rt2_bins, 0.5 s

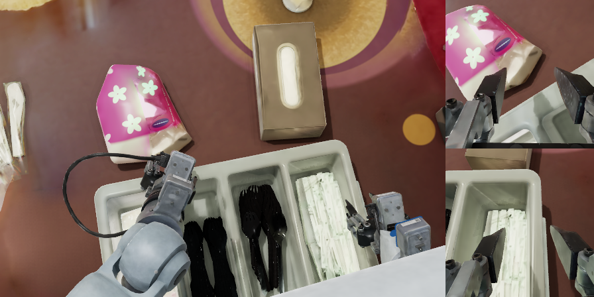R 228 -242 160, 66 -1 -75, -2 -100 0, 46. L 396 63 155, 64 -20 -74, -54 -80 -25, 46. Camera 109 51 1209, 26 -7 -96, -27 -96 0

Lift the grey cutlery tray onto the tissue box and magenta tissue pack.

0 115 121 104 128 140 120 138 56 206 122 98 140 206 140
